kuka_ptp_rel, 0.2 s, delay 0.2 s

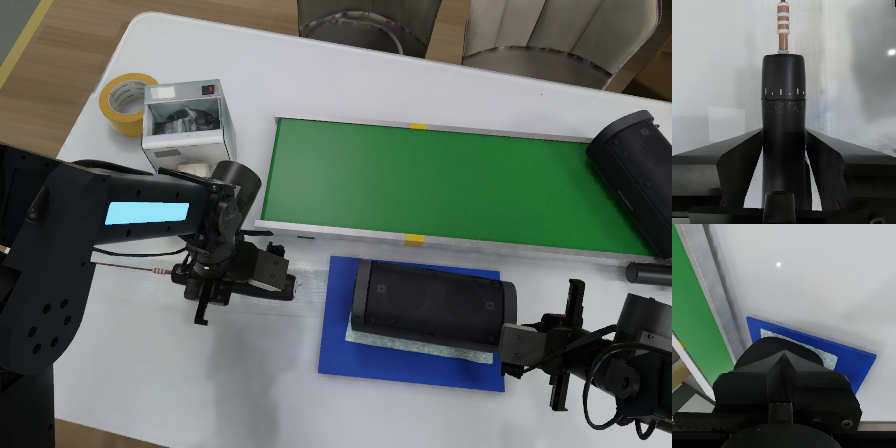R joints -16 120 31 24 -25 -102, 317 -264 68, 47 30 -83, -88 5 -48, 0. L joints -13 132 71 -31 -9 80, 350 201 61, -3 16 -99, 100 -5 -4, 36. Camera 141 3 760, 41 3 -91, 9 -100 0

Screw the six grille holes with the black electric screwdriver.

R: PTP_REL {A1 0.04, A2 -0.02, A3 -0.04, A4 0.03, A5 0.07, A6 0.00}
L: PTP_REL {A1 0.03, A2 2.10, A3 -0.15, A4 2.32, A5 0.07, A6 0.08}
L: GRIP(0.0)
